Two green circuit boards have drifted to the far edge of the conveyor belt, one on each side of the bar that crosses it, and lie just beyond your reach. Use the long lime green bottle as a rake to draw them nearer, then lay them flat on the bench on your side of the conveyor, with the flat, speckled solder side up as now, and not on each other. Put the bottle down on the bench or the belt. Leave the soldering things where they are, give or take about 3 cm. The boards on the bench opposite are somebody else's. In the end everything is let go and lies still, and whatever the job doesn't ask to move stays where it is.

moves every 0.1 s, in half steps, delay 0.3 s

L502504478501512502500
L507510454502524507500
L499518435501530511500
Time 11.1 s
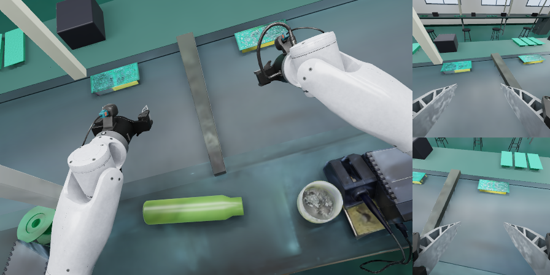C566 R516669363480581555594499535082e586624274 L420669342495557582600500506083e401647214

L501522428501534511500
L494516453500518508500
L496516453500518508500
L506512440504530509500e458426451
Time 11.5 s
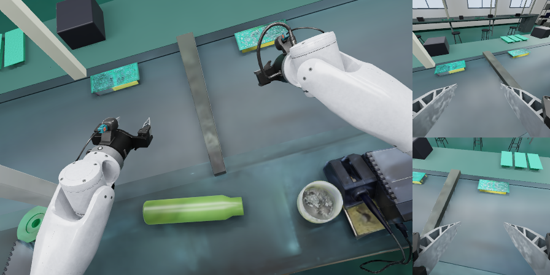C566 R516669363480581555594499535082e586624274 L422670333509554583599503487083e394641206

L496516453500520508500e468442466
L497518451500522508500
L507516438504532509500
L496516453500518508500
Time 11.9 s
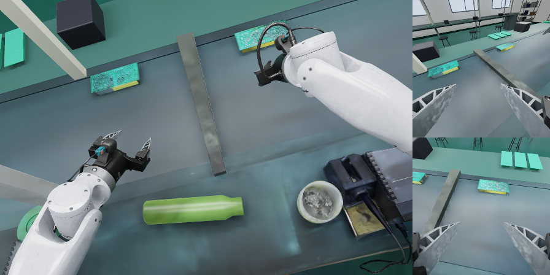C566 R516669363480581555594499535082e586624274 L423673323520554582595509471083e386629196

L498518454498520508500
L506514441504532509500
L498522431503534511500
L498526433501534513500
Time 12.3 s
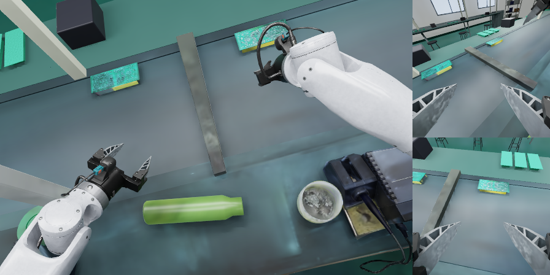C566 R516669363480581555594499535082e586624274 L424675313531553579588514455083e382617191

L497528435501534513500
L499526435501534511500
L499528435501534511500
L499528437501534511500
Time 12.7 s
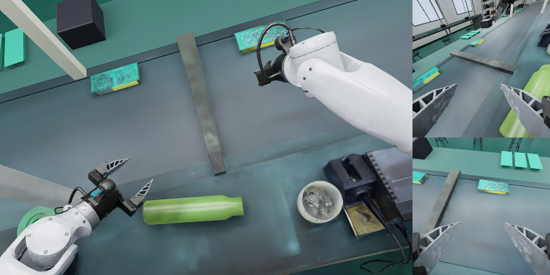C566 R516669363480581555594499535082e586624274 L426678301547553571573521435083e379605190

L499528444501534511500
L497526451501532511500
L497516472500518506500
L500514477501516504500
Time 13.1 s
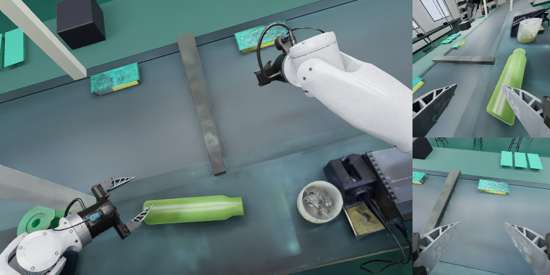C566 R516669363480581555594499535082e586624274 L427683288560555557551528419083e379598190

L503514474503520505500
L500514479503518505500
L500510484501514502500
L499506489501510502500
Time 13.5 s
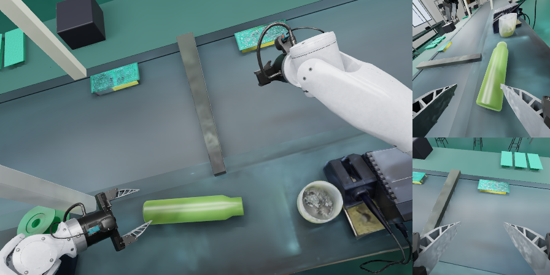C566 R516669363480581555594499535082e586624274 L427686280566558547535531412083e379599190

L499506489501510502500
L501504490501510502500
L500504492501508502500
L501506490501508502500
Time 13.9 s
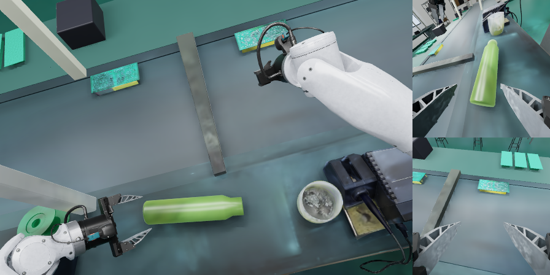C566 R516669363480581555594499535082e586624274 L428688276570560540525532409083e379601190

L500506492501508502500
hold
hold
hold
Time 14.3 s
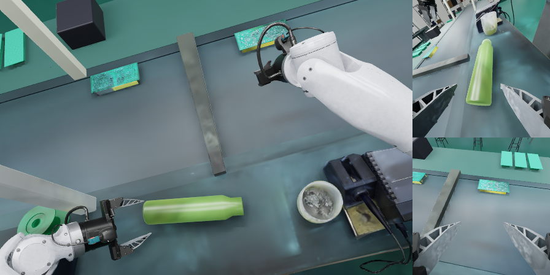C566 R516669363480581555594499535082e586624274 L428690274571561536518534407083e379602189

hold
L509522513
L517540519
L522538525
L512522516
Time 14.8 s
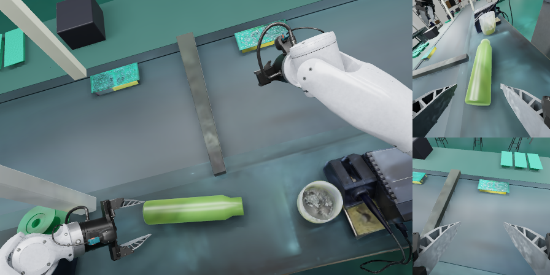C566 R516669363480581555594499535082e586624274 L428691274571561535516534407083e379604189

L509518511
L508522508
L512522510
L510518509
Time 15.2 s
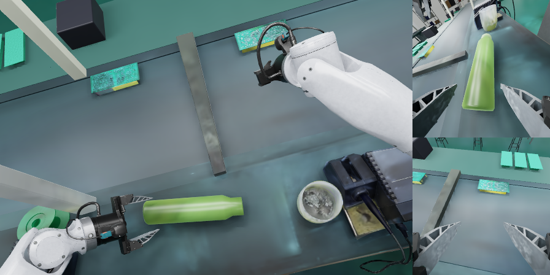C566 R516669363480581555594499535082e586624274 L431697278571561535517534408083e382616189

L509514507
L505514505
L505514505
L507514506
